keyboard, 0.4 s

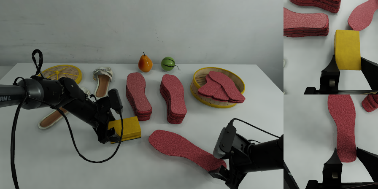R 225 477 225, -37 89 28, 55 -3 84, 58. L -81 456 328, 46 87 14, 29 0 -96, 60. Camera 512, 1 67 74, 100 -1 0

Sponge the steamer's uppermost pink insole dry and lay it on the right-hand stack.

R> a24 r47 w62 i1 e17 j4 x3 L> d2 x11
